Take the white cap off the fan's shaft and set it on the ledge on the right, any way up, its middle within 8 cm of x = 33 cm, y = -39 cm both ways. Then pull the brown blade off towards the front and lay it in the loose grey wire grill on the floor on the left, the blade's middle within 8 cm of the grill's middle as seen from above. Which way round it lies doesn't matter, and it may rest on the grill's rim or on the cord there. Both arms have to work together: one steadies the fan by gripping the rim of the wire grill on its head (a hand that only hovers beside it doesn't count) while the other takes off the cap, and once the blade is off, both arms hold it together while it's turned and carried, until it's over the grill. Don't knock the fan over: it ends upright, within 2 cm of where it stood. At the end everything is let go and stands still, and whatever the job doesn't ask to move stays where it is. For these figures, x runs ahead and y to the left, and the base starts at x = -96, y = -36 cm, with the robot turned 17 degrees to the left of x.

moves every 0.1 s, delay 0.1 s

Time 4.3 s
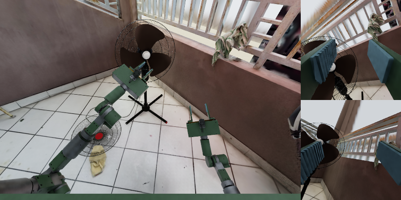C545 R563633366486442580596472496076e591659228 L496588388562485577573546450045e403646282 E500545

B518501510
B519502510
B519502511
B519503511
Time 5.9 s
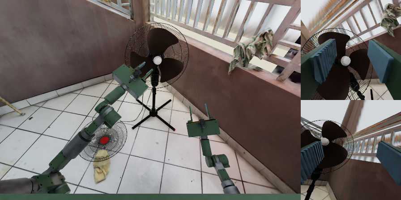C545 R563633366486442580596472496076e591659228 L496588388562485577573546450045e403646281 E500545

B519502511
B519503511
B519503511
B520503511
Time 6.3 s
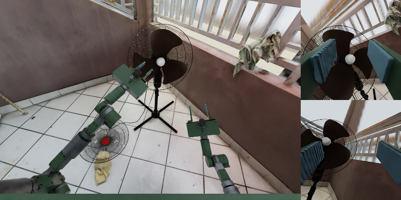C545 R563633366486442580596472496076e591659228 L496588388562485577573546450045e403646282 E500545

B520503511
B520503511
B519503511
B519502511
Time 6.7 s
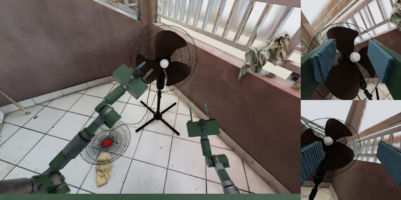C545 R563633366486442580596472496076e591659228 L496588388562485577573546450045e403646281 E500545

B519502511
B519502511
B520502510
B520503510
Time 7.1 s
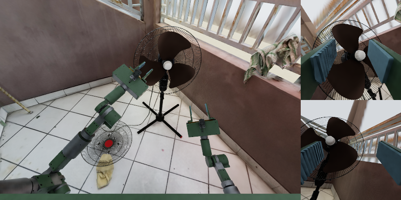C545 R563633366486442580596472496076e591659228 L496588388562485577573546450045e403646282 E500545

B520503511
B519503511
B519503511
B519502511
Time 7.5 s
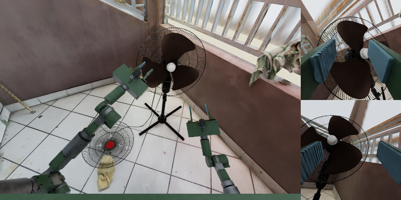C545 R563633366486442580596472496076e591659228 L496588388562485577573546450045e403646282 E500545

B519502511
B520502511
B520503511
B520503511
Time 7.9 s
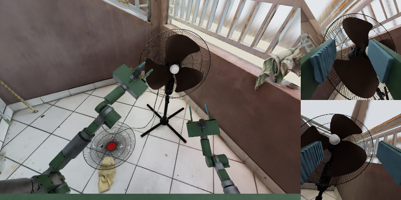C545 R563633366486442580596472496076e591659228 L496588388562485577573546450045e403646282 E500545

B519503510
B519503510
B519502511
B519502511
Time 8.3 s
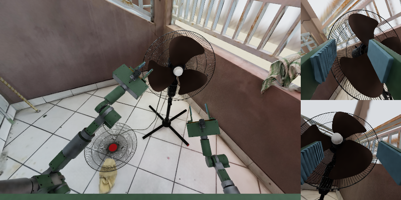C545 R563633366486442580596472496076e591659228 L496588388562485577573546450045e403646282 E500545

B520502511
B520502511
B520503511
B520503511
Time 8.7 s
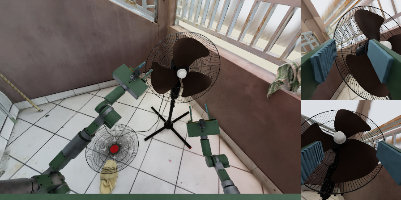C545 R563633366486442580596472496076e591659228 L496588388562485577573546450045e403646281 E500545

B519503511
B519503511
B519502511
B520502510
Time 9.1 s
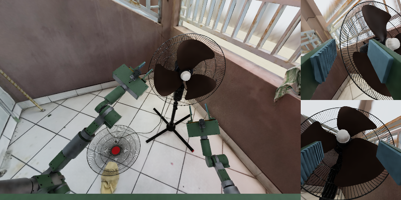C545 R563633366486442580596472496076e591659228 L496588388562485577573546450045e403646282 E500545

B520502510
B520502511
B515502508
B510502505
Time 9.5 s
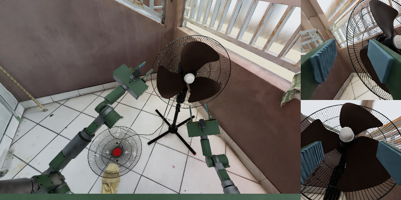C545 R563633366486442580596472496076e591659227 L496588388562485577573546450045e403646281 E500545

B505501502
hold
hold
hold
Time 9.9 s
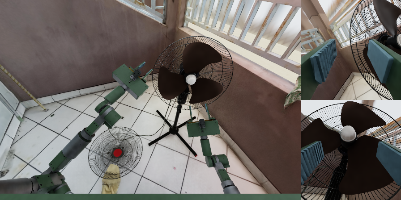C545 R563633366486442580596472496076e591659228 L496588388562485577573546450045e404646282 E500545

R498494507 L506498507
R496488515 L511497513
R493478527 L518493522
R490471536 L524492530
R489466541500499500500 L527489532
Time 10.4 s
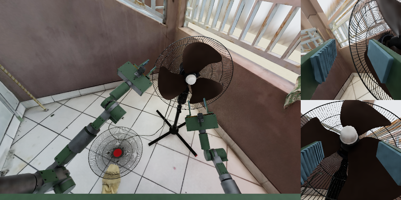C545 R561627375486442580596471496076e590659235 L502587395562485577573547450045e409643287 E500545

R488465542 L528490532501499500500
R491472534 L522491526
R494479526 L516493519
R496486518 L511495514
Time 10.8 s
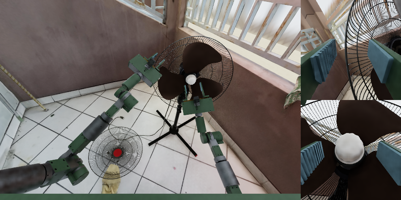C545 R557615390485442580596471497076e588657250 L512585407562485577573546450045e420636294 E500545

R497489514 L510496511
R498494507500500500460 L506497506500500500460
R500498502500500500460 L502499501500500500460
R500500500500500500460 L500500500500500500471
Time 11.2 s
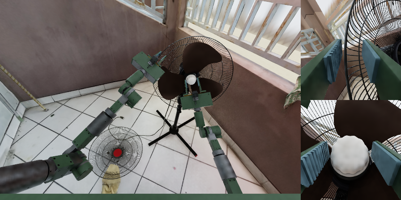C545 R556611395485442580596471497057e587656255 L515584411562485577573546450019e424633297 E500545

R500500500500500500460 L500500500500500500491
R500500500500500500460 L500500500500500500493
R500500500500500500460 L499500500500500500493
L500500500500500500493
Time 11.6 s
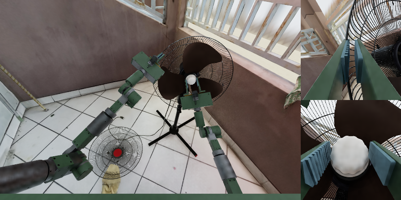C545 R556611395485442580596471497054e587656254 L515583411562485577573546450007e424633297 E500545

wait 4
R500498494
R499497487
R498497482
R498497481
R504493473499501501490
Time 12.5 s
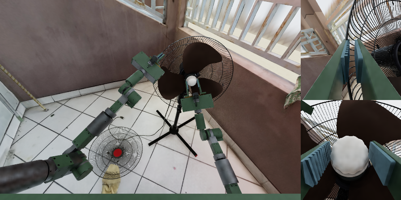C545 R555610389485442580596471497053e587657249 L515583411562485577573546450007e424633297 E500545

R509490466497502502490
R530488473494505505490
R549485483491507507490
R558484492490508507490
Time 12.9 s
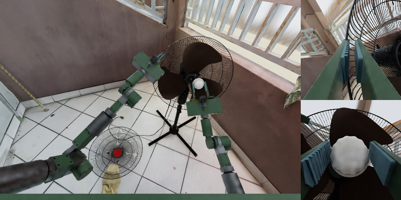C545 R563605378492447584597476494053e587659237 L515583411562485577573546450007e424633297 E500545

R561485498490508507490
R562486501489508508490
R561485501489509508490
R561486502489510509490
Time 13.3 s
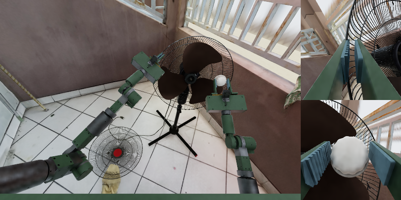C545 R589598377508461592598485485053e589659234 L515583411562485577573546450007e424633297 E500545

R561487504488510509490
R562489508487510510490
R562491511487511511490
R561494515486513512490
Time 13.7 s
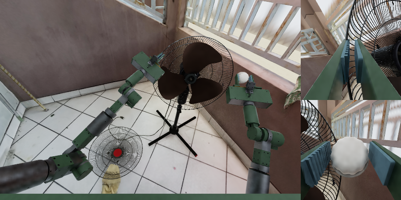C545 R616595380526482595596494473053e585657245 L515583411562485577573546450007e424633297 E500545

R560496518484514513490
R557500523483515514490
R555502526483515514490
R549506530482515515490
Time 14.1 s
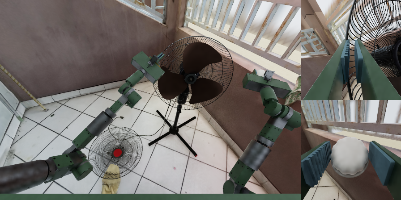C545 R641596388546513588588502453053e577646275 L515583411562485577573546450007e424633297 E500545

R546508532482516515490
R543509533482515514490
R543510533481515514490
R541511530484514512490
